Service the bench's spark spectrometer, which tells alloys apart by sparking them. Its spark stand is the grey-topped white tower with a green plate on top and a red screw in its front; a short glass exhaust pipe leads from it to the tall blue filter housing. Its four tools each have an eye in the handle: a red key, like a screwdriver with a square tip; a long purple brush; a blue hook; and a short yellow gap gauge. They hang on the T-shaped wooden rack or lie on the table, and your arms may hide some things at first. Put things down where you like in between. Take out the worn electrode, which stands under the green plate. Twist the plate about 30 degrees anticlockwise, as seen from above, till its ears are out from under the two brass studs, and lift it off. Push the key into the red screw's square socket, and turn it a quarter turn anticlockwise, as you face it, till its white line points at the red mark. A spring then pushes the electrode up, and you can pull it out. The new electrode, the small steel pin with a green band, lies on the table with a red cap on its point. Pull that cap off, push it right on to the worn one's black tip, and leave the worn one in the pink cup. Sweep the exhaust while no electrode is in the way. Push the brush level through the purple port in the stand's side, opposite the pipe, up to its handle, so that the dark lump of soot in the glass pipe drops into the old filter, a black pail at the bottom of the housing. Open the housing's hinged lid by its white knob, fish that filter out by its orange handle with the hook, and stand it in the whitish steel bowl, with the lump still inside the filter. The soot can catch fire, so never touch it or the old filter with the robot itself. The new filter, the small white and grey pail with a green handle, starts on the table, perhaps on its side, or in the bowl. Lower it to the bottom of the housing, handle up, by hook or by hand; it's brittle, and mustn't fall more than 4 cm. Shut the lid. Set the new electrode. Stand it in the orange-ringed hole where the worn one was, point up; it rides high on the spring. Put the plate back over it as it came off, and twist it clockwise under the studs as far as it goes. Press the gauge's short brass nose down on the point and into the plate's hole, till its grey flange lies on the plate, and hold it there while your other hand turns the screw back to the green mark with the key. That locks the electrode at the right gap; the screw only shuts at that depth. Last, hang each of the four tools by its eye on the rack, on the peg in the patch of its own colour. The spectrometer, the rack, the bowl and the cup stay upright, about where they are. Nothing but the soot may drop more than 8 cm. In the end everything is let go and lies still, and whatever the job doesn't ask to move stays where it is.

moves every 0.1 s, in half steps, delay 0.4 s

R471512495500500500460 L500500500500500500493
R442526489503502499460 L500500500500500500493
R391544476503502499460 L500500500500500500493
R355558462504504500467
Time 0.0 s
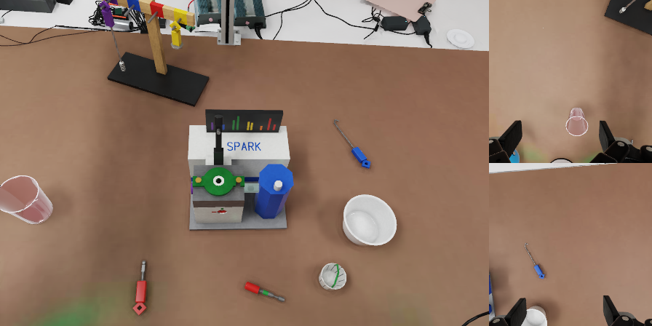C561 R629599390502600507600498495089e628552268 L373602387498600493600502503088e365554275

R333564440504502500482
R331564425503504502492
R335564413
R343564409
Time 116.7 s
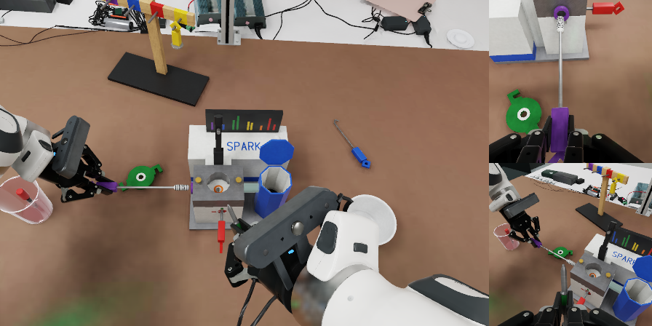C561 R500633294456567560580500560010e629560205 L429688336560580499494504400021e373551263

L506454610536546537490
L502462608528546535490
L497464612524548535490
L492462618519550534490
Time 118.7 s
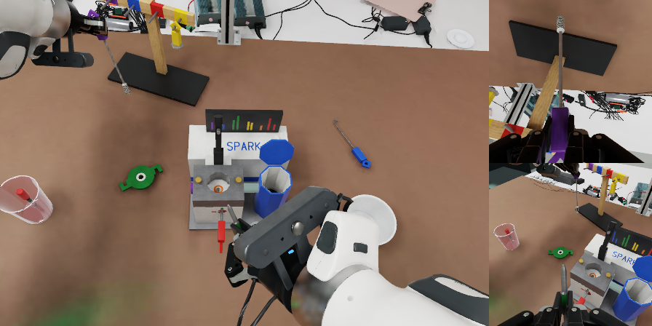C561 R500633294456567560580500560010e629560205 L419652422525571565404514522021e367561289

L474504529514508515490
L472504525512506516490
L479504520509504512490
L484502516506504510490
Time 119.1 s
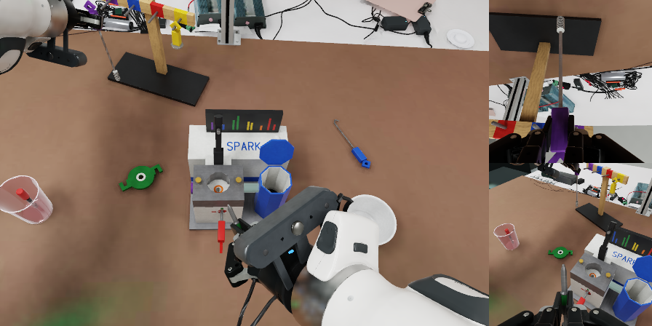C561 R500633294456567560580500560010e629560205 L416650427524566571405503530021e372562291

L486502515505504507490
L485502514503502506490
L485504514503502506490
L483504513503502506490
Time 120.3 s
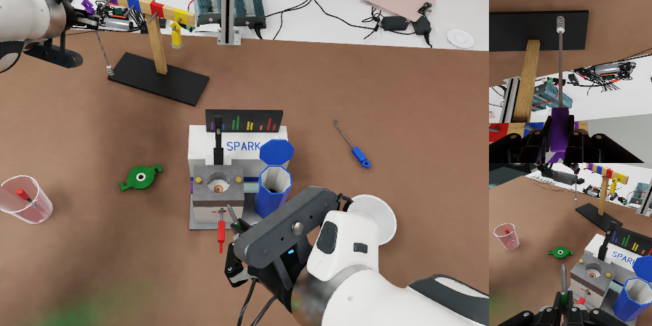C561 R500633294456567560580500560010e629560205 L414650429522565573405497532021e375563292

L492502507
L491500508
L491502508
L491502508
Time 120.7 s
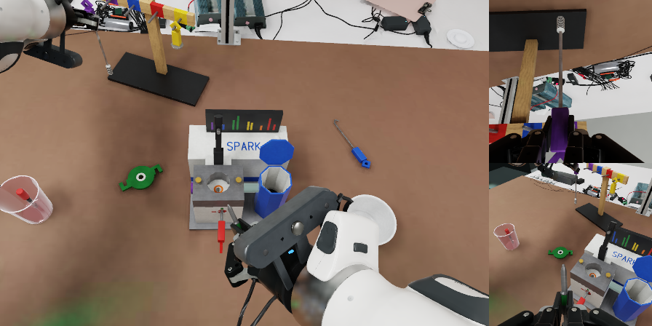C561 R500633294456567560580500560010e629560205 L413651429522564574405496532021e376564292

L491502508
L491502508
L491502508
L492502507
L495502504
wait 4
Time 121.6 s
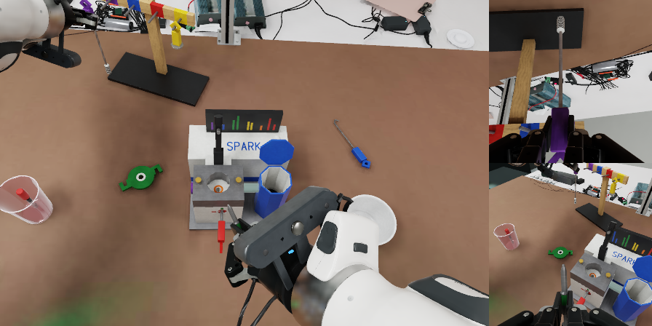C561 R500633294456567560580500560010e629560205 L412651430521564574405495532021e376564292

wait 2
L503518511499500497490
L508536523501498494490
L508536523501498494490
L507544527501498494490
L509544528501496494490
L507540527500494496490
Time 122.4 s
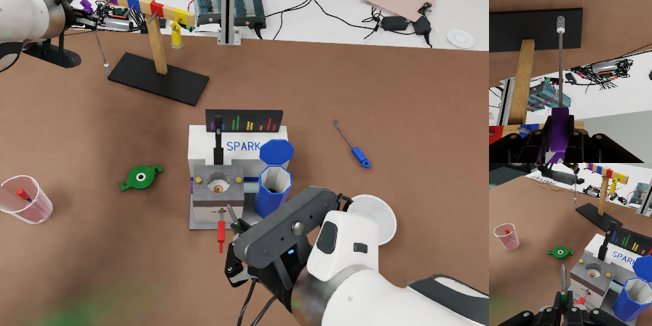C561 R500633294456567560580500560010e629560205 L413652430522564574406494533021e377565294

L506526522500494496490
L506516522
L505508524
L502506524498496496490
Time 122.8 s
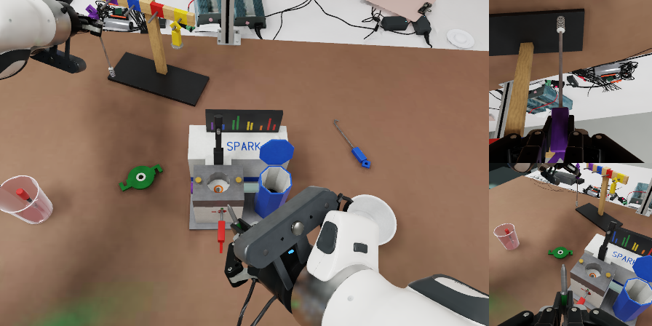C561 R500633294456567560580500560010e629560205 L413659433523563574406495534021e380569298

L500506521498494496490
L500506521498494496490
L499506522
L501506522
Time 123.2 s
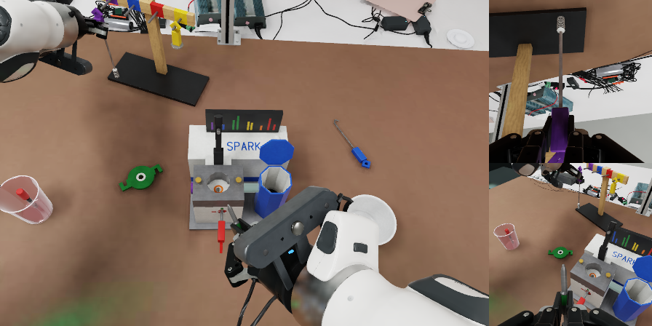C561 R500633294456567560580500560010e629560205 L415661436523563575406494534021e382572301

L500506521497496498490
L498506515497496498490
L496504511
L494504506
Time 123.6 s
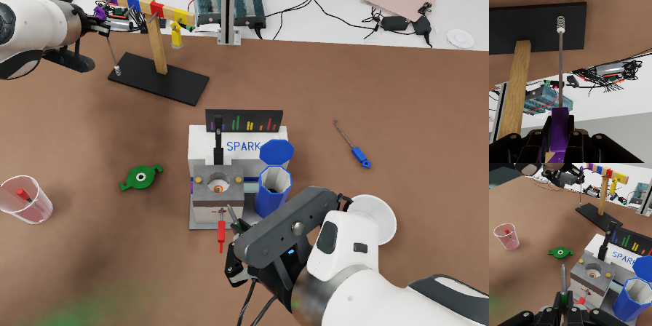C561 R500633294456567560580500560010e629560205 L416661438523562575406494534021e382573302

L494502503
L494502503
L494502503
L494502503
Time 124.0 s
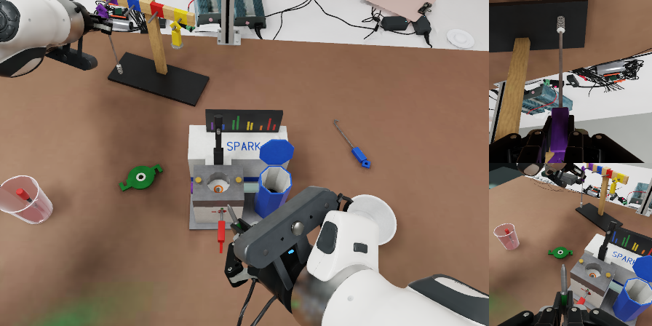C561 R500633294456567560580500560010e629560205 L416662440523562575406494533021e381574303

L494502503
L494502503
L495500501
hold
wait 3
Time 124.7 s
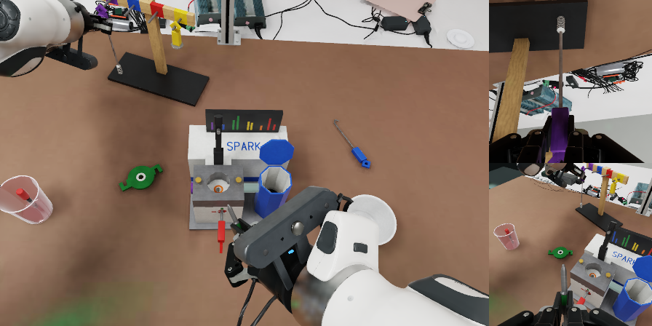C561 R500633294456567560580500560010e629560205 L416662440522563574406495532021e381574304

L502502501
L503502506
L504502509
L505502512
L506504517
L507506520
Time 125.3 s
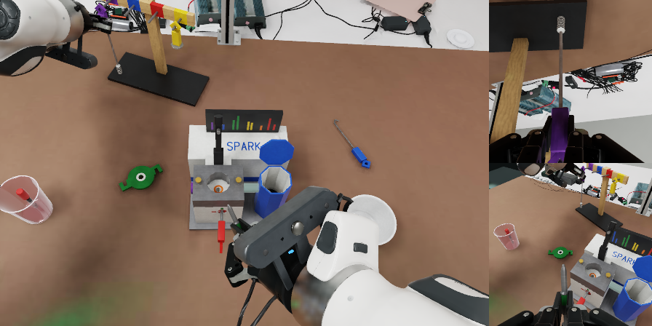C561 R500633294456567560580500560010e629560205 L416662440522563574405495532021e380574304

L507506520
L507506520
L508508523
L507508520
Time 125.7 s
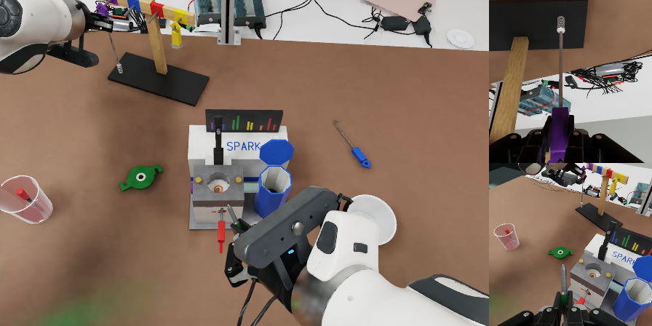C561 R500633294456567560580500560010e629560205 L416662442522564574405495532021e380575305

L505506515
L501504510
L501502505
L501502503
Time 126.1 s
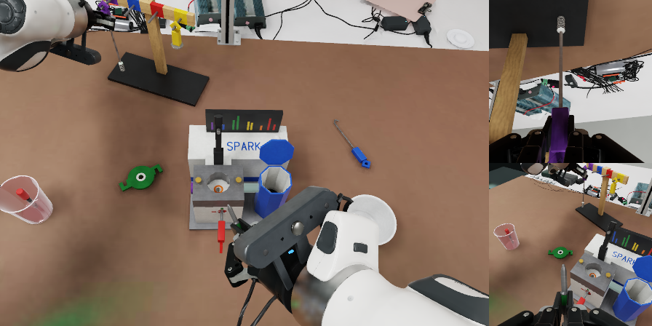C561 R500633294456567560580500560010e629560205 L417662444522564574405496531021e379576306

L501502503
L501502503
L501502503
L501502503
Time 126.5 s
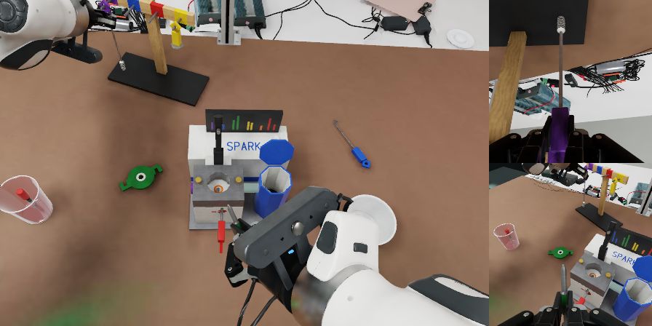C561 R500633294456567560580500560010e629560205 L417662445522564574405496531021e379577307

L501502503
L501502503
hold
hold
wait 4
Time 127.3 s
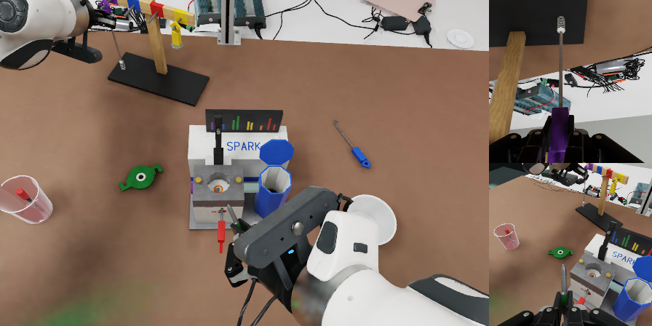C561 R500633294456567560580500560010e629560205 L417662445522563574405495532021e379577307

L500500500499500497525
L500500500501500498525
L500500500501500498525
L500500500500500500515
hold
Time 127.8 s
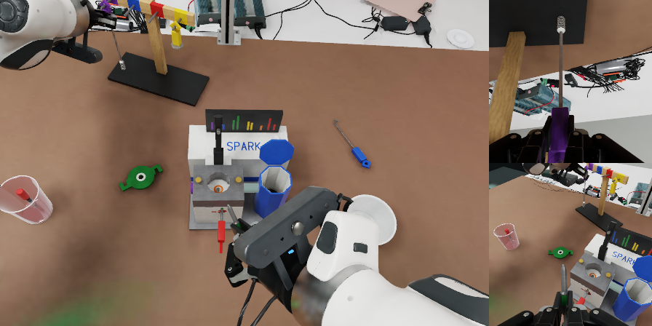C561 R500633294456567560580500560010e629560205 L417663445522563574405495532021e379578307

hold
hold
hold
hold
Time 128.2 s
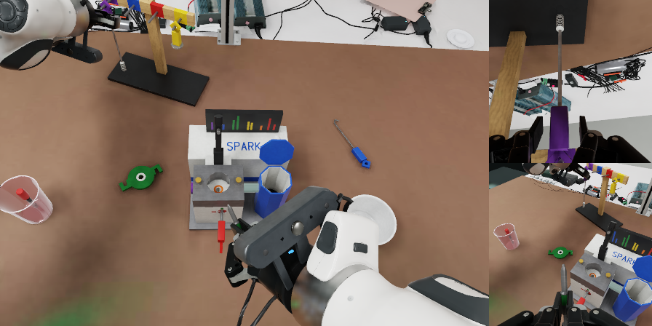C561 R500633294456567560580500560010e629560205 L417663445522563574405496532046e378577307

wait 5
L492478470
L483456442
L488444414490496494500
L489438392479492492500
L491448400479492492500
L493446392474490494500
L496452387471490495500
L515456379457486494500
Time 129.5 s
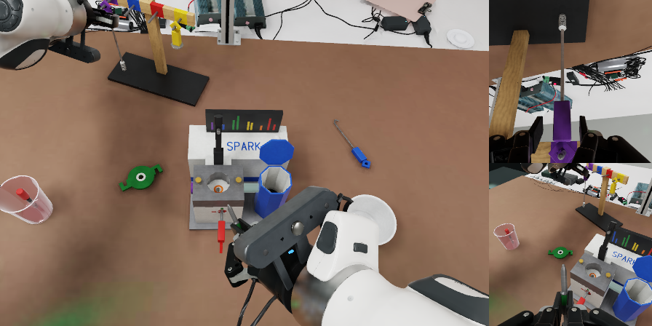C561 R500633294456567560580500560010e629560205 L417660443523564573405497532046e376574305

L527456374446486494500
L537458364439482497500e489448412
L545460359436478500500
L555462361433474503500
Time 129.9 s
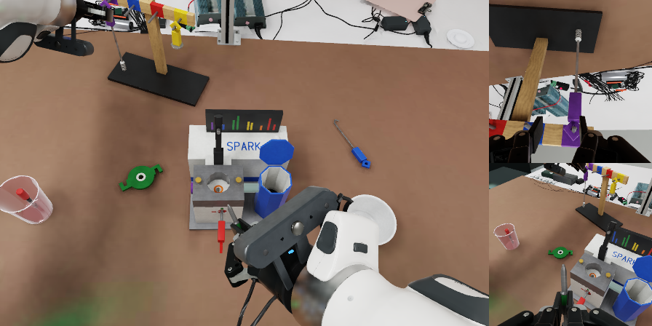C561 R500633294456567560580500560010e629560205 L419650431523573565404508526046e366564295

L566462367431470504500
L578456362432464505500
L589452355435460508500
L595448345446458510500
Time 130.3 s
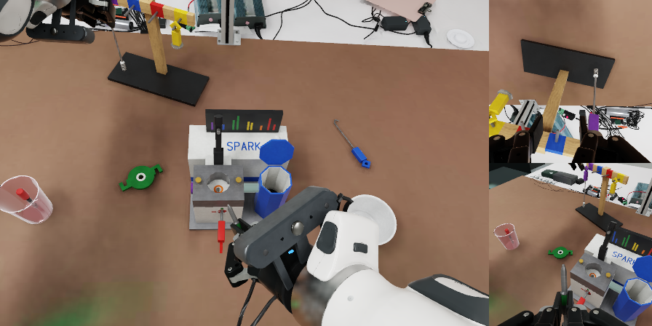C561 R500633294456567560580500560010e629560205 L424644415520588544402515515046e363559286

L602446337456456512500
L600452332470454508500
L594454326482452508500
L592454327489450498500
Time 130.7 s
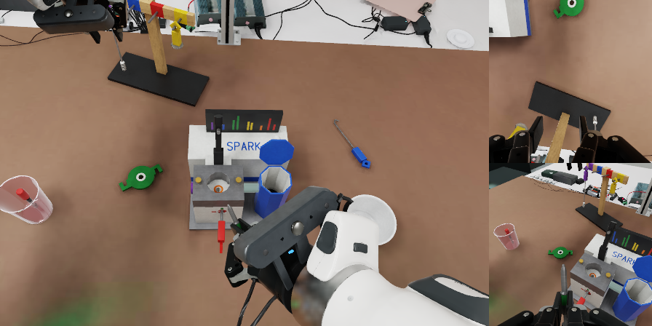C561 R500633294456567560580500560010e629560205 L435636392508599512401509491046e368557283

L592452327493450492500
L586458324488450484500
L582464323483450478500
L578470323467452476500
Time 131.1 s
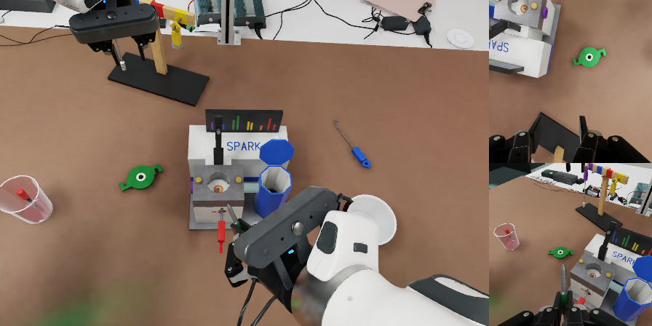C561 R500633294456567560580500560010e629560205 L451629373505600501404505472046e373556279

L575476324455452474500
L581482325436456474500
L589486327425458475500
L595494333420462483500
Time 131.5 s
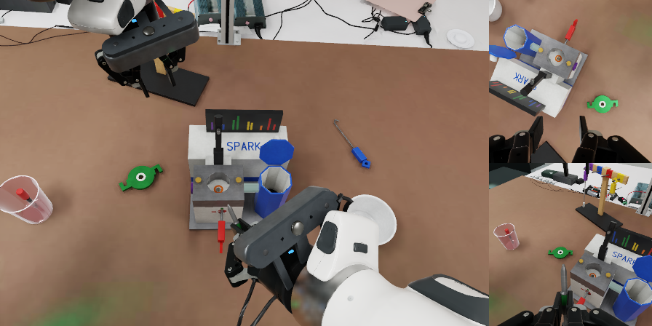C561 R500633294456567560580500560010e629560205 L470620345519598491415512449046e377552265

L597502337420466490500
L586528367439474497500
L574550397459482499500
L554554432477488500500
